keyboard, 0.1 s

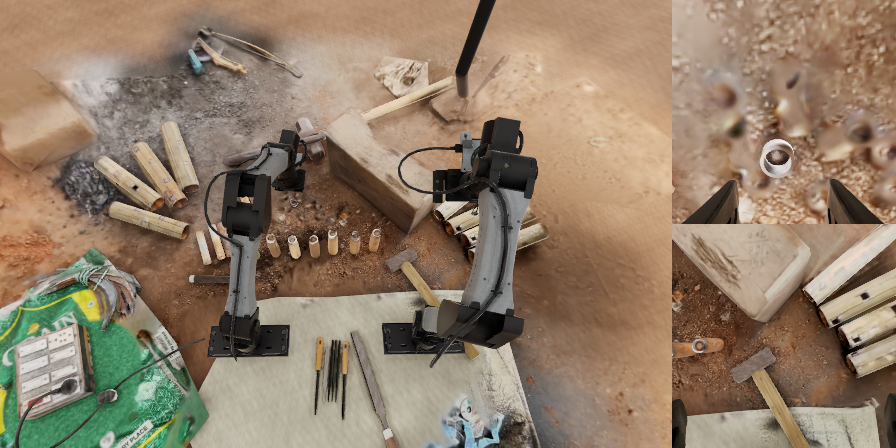R 272 662 430, 1 89 45, 100 0 -2, 98. L -149 986 649, 3 98 18, 99 -1 -11, 43. Camera 1064, 0 89 46, 100 0 0

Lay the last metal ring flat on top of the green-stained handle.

L> r1 x1
